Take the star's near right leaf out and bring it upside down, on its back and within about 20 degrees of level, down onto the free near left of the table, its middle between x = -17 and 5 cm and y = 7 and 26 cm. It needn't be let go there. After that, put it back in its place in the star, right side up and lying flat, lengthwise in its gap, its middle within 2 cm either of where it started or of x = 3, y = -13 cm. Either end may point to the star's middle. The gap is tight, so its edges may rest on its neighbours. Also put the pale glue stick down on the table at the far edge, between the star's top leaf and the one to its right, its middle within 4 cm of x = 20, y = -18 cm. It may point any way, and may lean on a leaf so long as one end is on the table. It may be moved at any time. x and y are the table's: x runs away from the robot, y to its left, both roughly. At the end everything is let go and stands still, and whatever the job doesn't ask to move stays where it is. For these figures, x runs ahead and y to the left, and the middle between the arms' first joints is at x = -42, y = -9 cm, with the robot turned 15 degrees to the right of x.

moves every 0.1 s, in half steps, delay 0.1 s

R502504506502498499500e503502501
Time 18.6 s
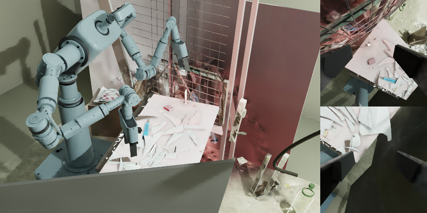C535 R468766543502600502536501407088e398707492 L540762732527596490533481407088e485765726

R511518524508492499500e506510504
R521532546515482499500e513518508
R528546566520474497500e517528511
R534558583525468493500e518536515
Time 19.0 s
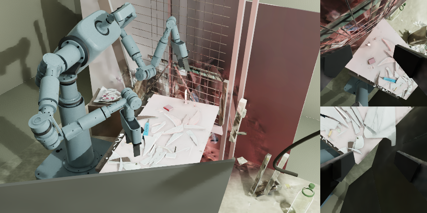C535 R471771550504599510546507411088e400709493 L540762732527596490533481407088e485765726

R535566598528466490500e519542519
R535570609530464489500e523546522
R535572615531464487500e522550526
R534572617529466481500e518554527
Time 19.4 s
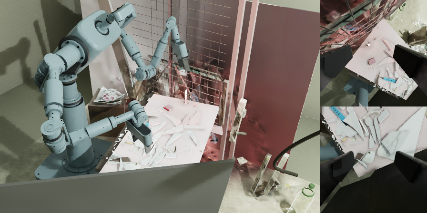C535 R481785571507594533570519431088e404718497 L540762732527596490533481407088e485765726

R531572614529468479500e515556531
R527570611528472477500e513554531
R525566604523476477500e512552532
R519560593519480476500e510550533
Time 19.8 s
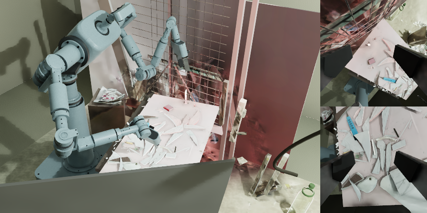C535 R489800596513583554588516455088e407729503 L540762732527596490533481407088e485765726

R517554583517484477500e505546530
R512548568512488481500e504540528
R507538555509492484500e502532523
R503528539507494489500e502524518
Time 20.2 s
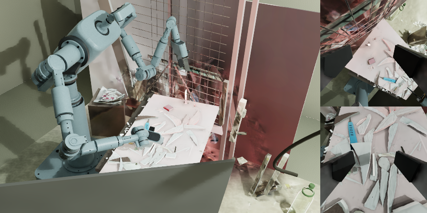C535 R493811612520573565594503467088e408738509 L540762732527596490533481407088e485765726

R500518523505498496500e502514512
R498506511e502506506
R499502503
hold
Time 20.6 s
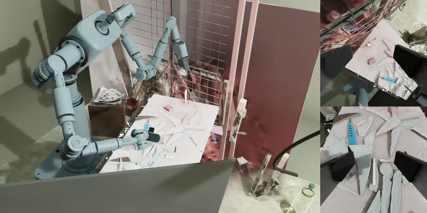C535 R494814616522571567595500469088e408740511 L540762732527596490533481407088e485765726

hold
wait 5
R499500496500500500460
R497500492500500500460
R496502489500500500460
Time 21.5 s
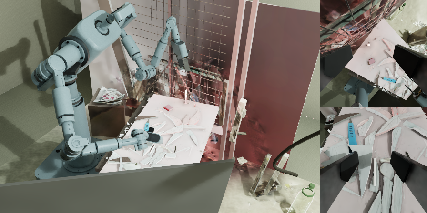C535 R493814616522570568595501469061e408741511 L540762732527596490533481407088e485765726

R494504483500500500460
R495504481500500500475
R496504482500500500493
R494502483
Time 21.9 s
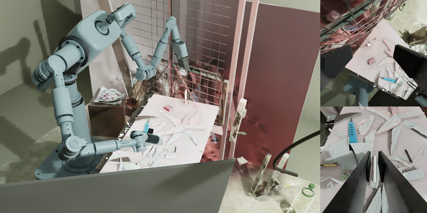C535 R493814614522570568595500469014e406740510 L540762732527596490533481407088e485765726

R493502481
R496508484
R498514490
R499520496
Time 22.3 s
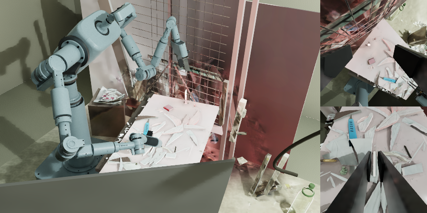C535 R492816610522570568595500469013e404740509 L540762732527596490533481407088e485765726

R497526499
R500524500
R500520500
R500516500
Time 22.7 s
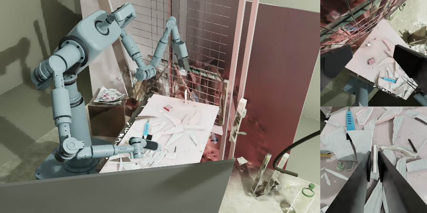C535 R491821609521571567595501469013e403742510 L540762732527596490533481407088e485765726

R500514500
R500510500
R500506500
R500504500500500500492
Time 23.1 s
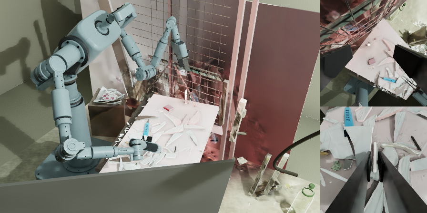C535 R491824609521571567595501469013e403743511 L540762732527596490533481407088e485765726

R500502500500500500492
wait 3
R500494500500500500506
R500488500
R500482500
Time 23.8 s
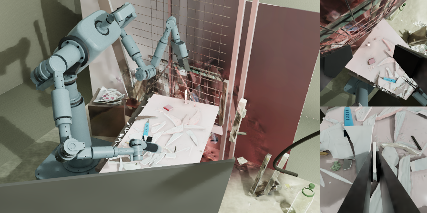C535 R491824609521571568595501469005e403743511 L540762732527596490533481407088e485765726

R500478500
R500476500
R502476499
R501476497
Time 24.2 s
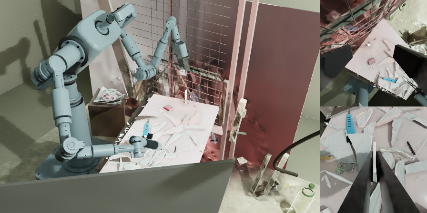C535 R492819610522570568595501469004e404741510 L540762732527596490533481407088e485765726

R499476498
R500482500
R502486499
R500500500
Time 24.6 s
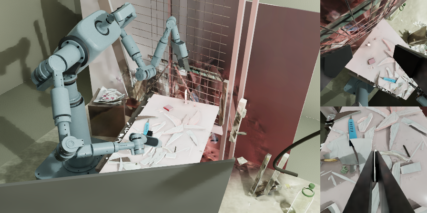C535 R492814609522570568595501469001e404739508 L540762732527596490533481407088e485765726

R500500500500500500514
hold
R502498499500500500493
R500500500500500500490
